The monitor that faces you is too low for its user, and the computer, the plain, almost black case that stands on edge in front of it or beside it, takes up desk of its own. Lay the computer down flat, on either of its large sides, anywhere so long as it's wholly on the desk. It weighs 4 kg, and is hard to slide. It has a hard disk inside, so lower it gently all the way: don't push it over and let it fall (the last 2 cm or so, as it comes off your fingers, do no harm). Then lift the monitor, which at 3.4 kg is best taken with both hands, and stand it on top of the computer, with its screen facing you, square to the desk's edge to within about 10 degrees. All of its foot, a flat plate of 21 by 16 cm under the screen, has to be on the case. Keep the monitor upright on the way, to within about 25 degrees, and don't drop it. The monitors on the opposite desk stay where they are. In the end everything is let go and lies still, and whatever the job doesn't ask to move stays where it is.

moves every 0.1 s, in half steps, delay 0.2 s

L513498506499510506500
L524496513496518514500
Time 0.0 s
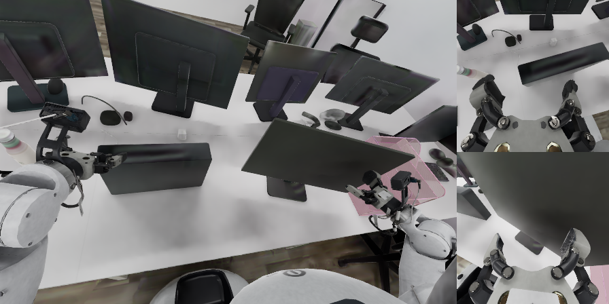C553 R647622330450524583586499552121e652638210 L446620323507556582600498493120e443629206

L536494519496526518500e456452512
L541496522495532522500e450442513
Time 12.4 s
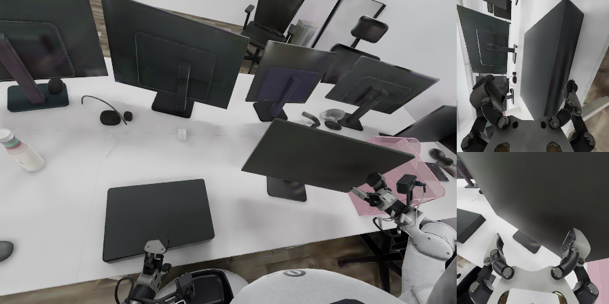C553 R654623329449521583585499552121e653637210 L497668275531535588524587457120e423592200

R533510498 L528446532501508478500
R531506498502500502500 L529454536499508480500
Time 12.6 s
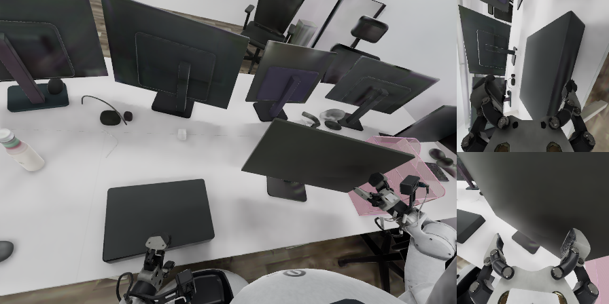C553 R655623329448519583585499553121e655636210 L498666276534536587528585455119e423590200

R531504498504500503500e517484496 L535454543497508477500
R534504499504500503500e519482494 L538446547501508478500
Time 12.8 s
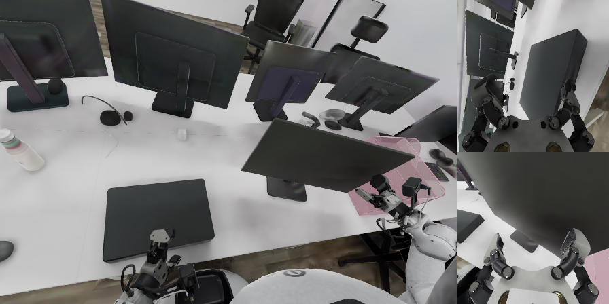C553 R659624329448518584585500553121e655635210 L502660280540533585535581453116e422587201

R533510498502500502496 L538452547501508480500
R533508498504500503500 L542454550499508478500
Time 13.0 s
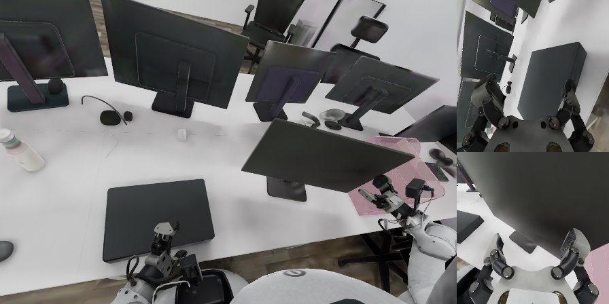C553 R662624329448516584585499553121e657634210 L506656284545531584540577450116e422587201

R533504498506500503500 L543452554499508478500
R533512496 L545454554499508478495
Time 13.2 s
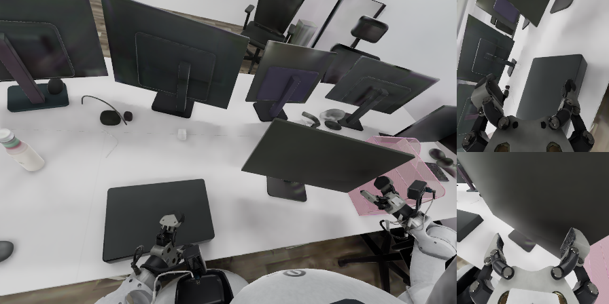C553 R665625329448514584585499553119e659632209 L509652288550529582545573448116e422588203

R531518496500498502500 L545456556499508478495
R531516496 L543458556499508480500
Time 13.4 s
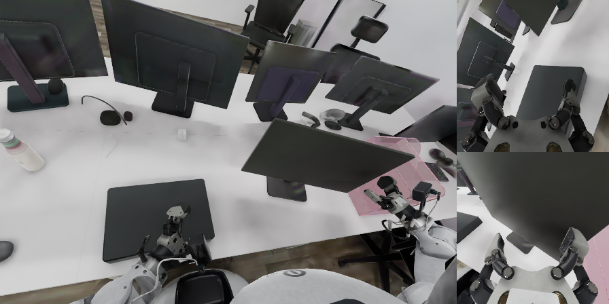C553 R669624329448511585585499553118e663627207 L514648292554526580549568445115e423591205

R531520496500498502500 L543460558501506480500
R531516498 L543462558501506480500e518558529
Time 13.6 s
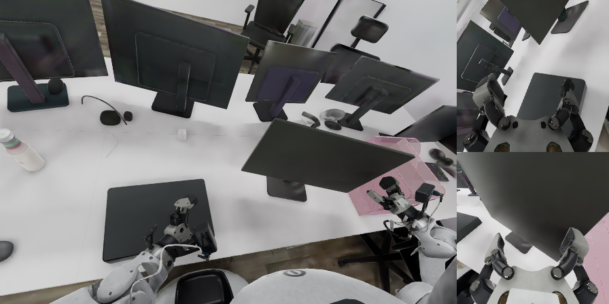C553 R671624329447509585585499553118e666622206 L517645296557523578552564443112e423594206

R531518496500500502500 L545464556499506478500e522558529
R531514498504500503500 L543466558499506478500
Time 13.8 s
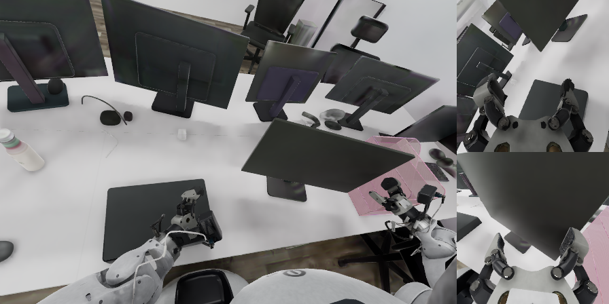C553 R675625329447507584585499553118e671614205 L523641303562519576555558441112e425600210

R531514498503498504500e530444520 L543468558499508480500
R531514498501498504500e529444526 L542466560499506480500
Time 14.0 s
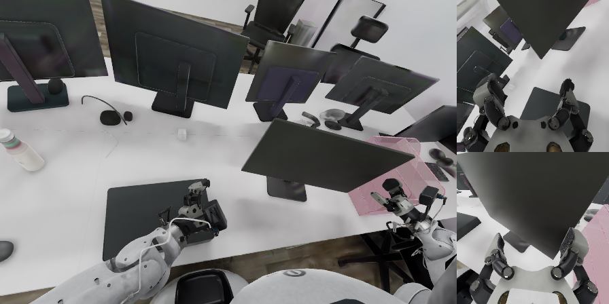C553 R678626329447505584585499553118e674609206 L528638308565515575558553438112e427606213

R532518500502500502494 L542466560499506478495
R532516500504500503494 L545468558497506477495
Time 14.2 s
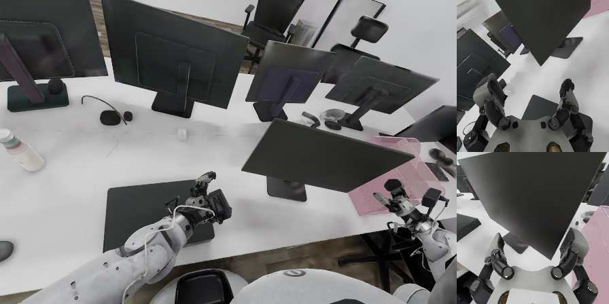C553 R681626329446502584584499554118e677605208 L532635313568511573560548436112e430610218

R532508502505498505500e519466539 L542470560497506477500
R530508504505498505500e520466543 L545470558497508477500
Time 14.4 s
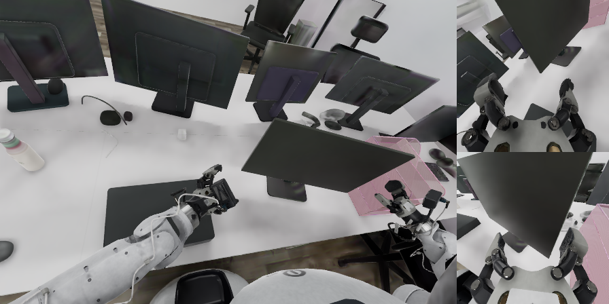C553 R684627328446500584584499554114e679601211 L537633319570507571562542434109e433615223

R530516504504498503500 L542472560497508475500
R528514504503498504500 L541474558497506477500e551538543
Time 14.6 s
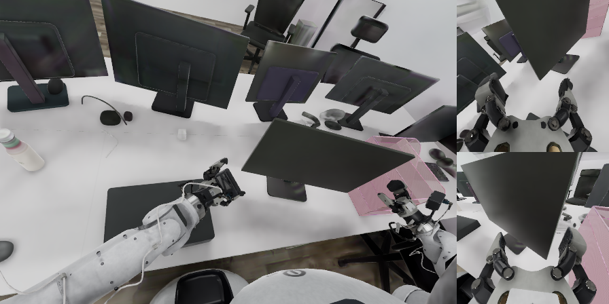C553 R687626329445496584584499555112e680599215 L541630324573502569564535431107e437619227

R523506507507500505500 L541476556497506475500e557538542
R517506508507500505500 L539476552496506473500
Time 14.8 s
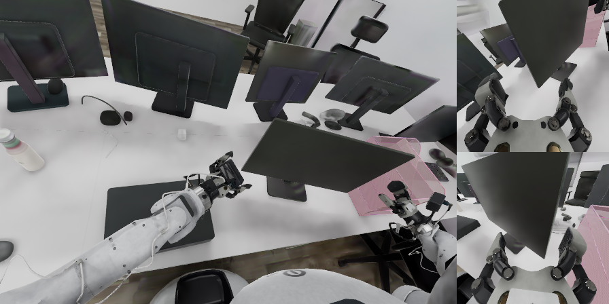C553 R690628329445493583583500555112e682597219 L546628329575497566564529429107e442623232

R515504508507498505500e508486547 L532482547497506477500
R511500510507498505494e508482547 L527482538497506479495
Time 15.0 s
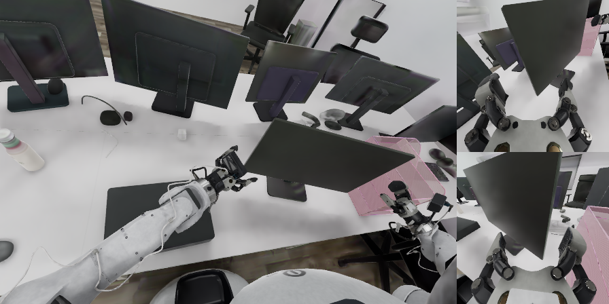C553 R692628330445490583583500555112e682597223 L550626334576491564564522427107e447626236

R505506509504498503494 L520486531496506481495
R503506504 L517488524498504486500
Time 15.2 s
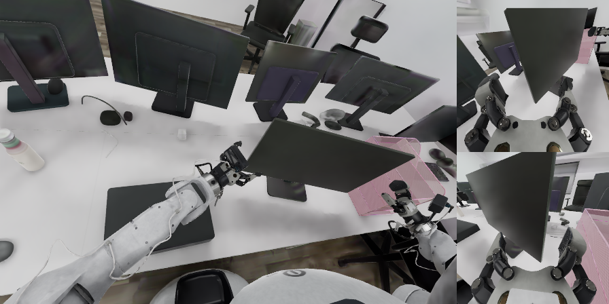C553 R693627331445485582583500556111e683596227 L553624338577486563564516425106e452628240

R503500506504500503500 L513490522498502488500
R503498506 L512490518499502490500
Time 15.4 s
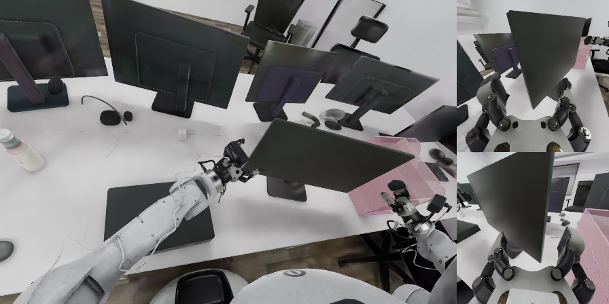C553 R694628331444484582583500556107e683595231 L556623341577482561563511423103e455629242

R501500504502500500500 L506494513501502494500
R499498504504500501500 L505494511499502492500
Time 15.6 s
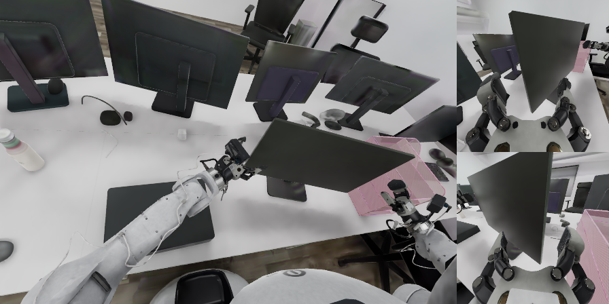C553 R694628332444482581583500556107e683595232 L557622342577480560563508423103e457630243

R499498506506500503500 L507492511497502490500
R499498508 L509492511497504490500
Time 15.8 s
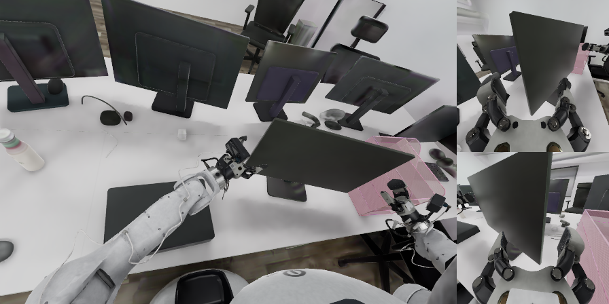C553 R694628332444482581583500556107e683595233 L558622343577478560562506422103e458630244

R499498508504498503500 L509492511499504490500
R499496504e496520499 L505492511499502490500
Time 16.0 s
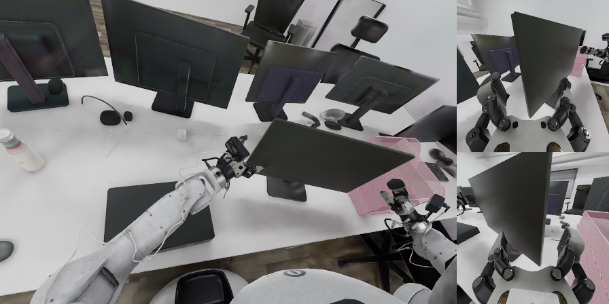C553 R694628332445480581582500557107e683595235 L559622344577476559561503421103e460631245

R499498504e497518492 L503494506
R504492503 L499496504
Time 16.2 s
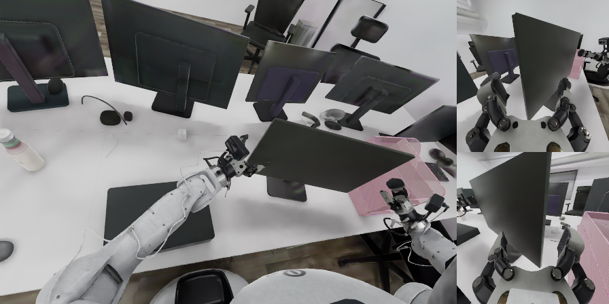C553 R693628333444479580582500557107e683596236 L559621345577473558560501420103e461631246

R500496502 L500496502
L498496502
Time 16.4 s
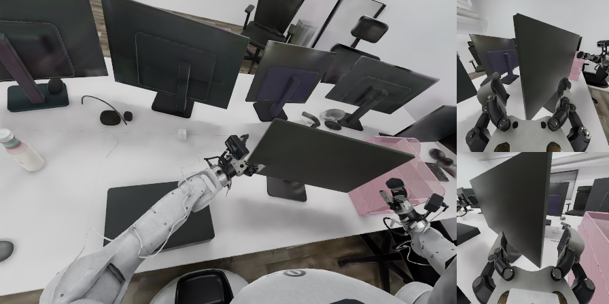C553 R693628333444478580582500557107e683597235 L560621345577472558560499420103e462631246

L498496502
L500498502
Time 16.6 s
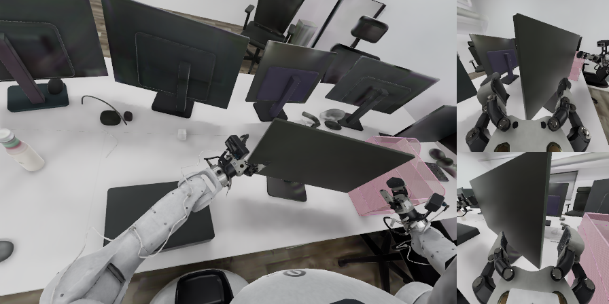C553 R693627333444478580582500557107e683598235 L560621345577472558560499420103e462631246

hold
hold
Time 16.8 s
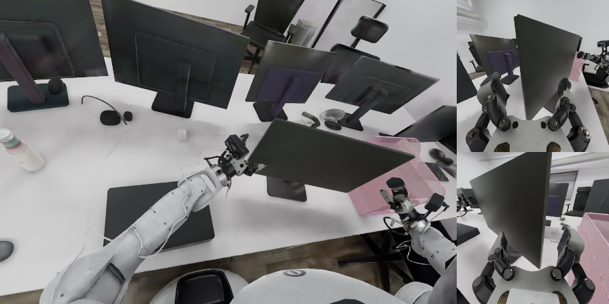C553 R693628333444478580582500557107e683597235 L560621345577472558560499420103e462631247

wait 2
R487492522 L520490519
R474486543 L536484533
R470482542 L536480531
R475484535502500500488 L531488526500500502488
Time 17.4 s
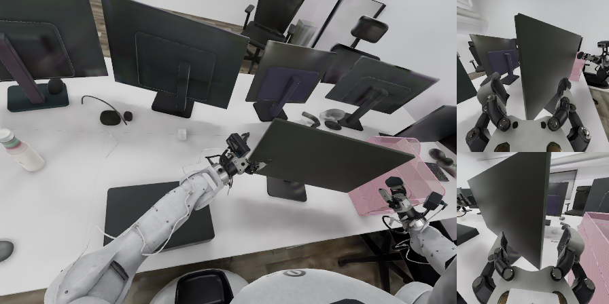C553 R692628336445478581582500557107e683597236 L562620348576472558560499420103e464631248

R480490528502500500488 L527494522500500502488
R480488526502498500493 L526492516500500500492
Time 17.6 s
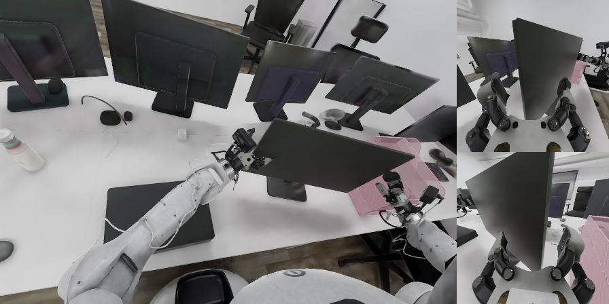C553 R689626340445478580582500557105e683596237 L565618351576472558560499420101e468631251

R483492522 L520496513
R488492517 L517498510
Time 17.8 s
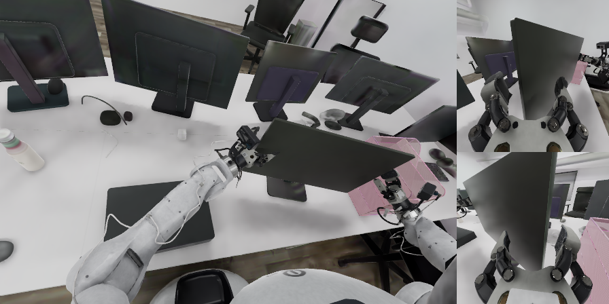C553 R688625342445478580582500557096e683596238 L568617353576472558560499420092e470630253

R490494513500500500489 L513500510500500502479
R492494513500500500489 L511500508500500502479
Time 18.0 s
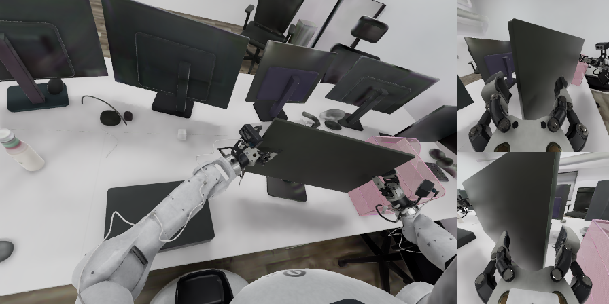C553 R686625344445478580582500557096e683596239 L569616354576472558560499420091e472630255

R490494511502500500493 L511500508500500502486
R490496511 L513500506
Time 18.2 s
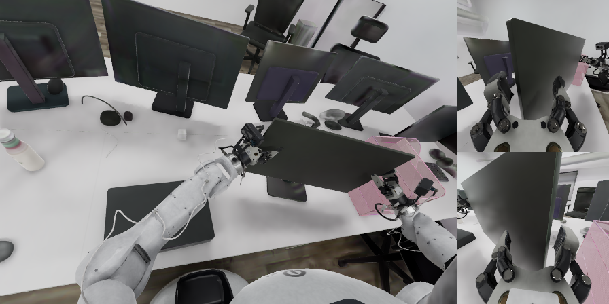C553 R686624345445478580582500557092e683596239 L570616355576472558560499420084e473630255

R493496509e500486512 L511500506
R495496507500500498460e500484514 L508500503500500500460
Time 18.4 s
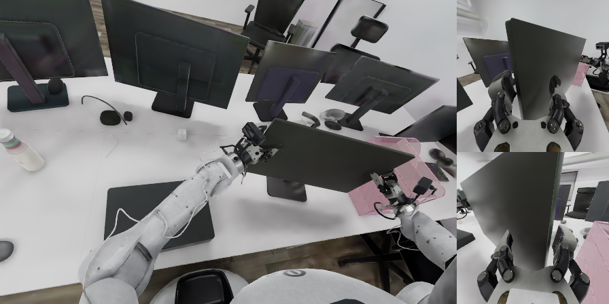C553 R685624346445477580582500557086e683595240 L571616355576472558560499420071e474629256

R495498505498498498460 L506502503500500500460
R498500502498498500460 L504502501500500500460
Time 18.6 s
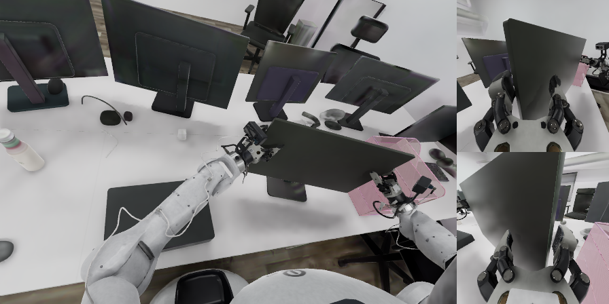C553 R684623347445477580583500556080e683594241 L572615356576472558560499420064e475629257

R498500502500498500460 L508502497500502500460
R496500501500500500460 L508502497500502500460
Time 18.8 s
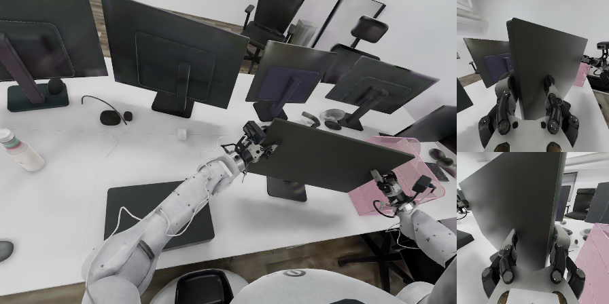C553 R684623348445477580583499556065e683593241 L572615357576472559561499421049e475629257

R496500501500500500460 L509502495500502502460
R496502499 L509502495
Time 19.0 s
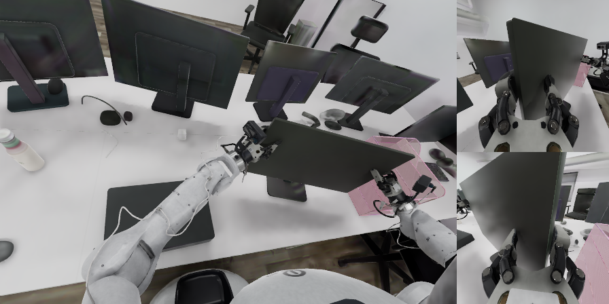C553 R684623348445477580582500557065e683593242 L572615357576472559561499421049e475629257

L509502495
L509502495
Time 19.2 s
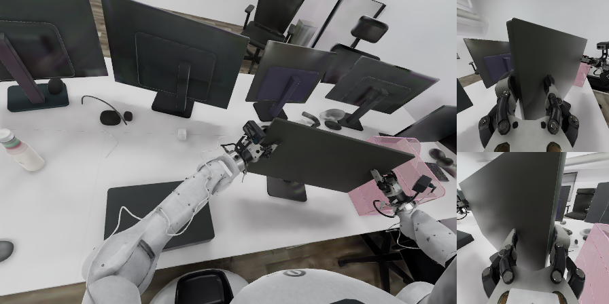C553 R684623348445477580583499556065e683593242 L572615357576472558561499421049e475629257

L509502495
L509502495
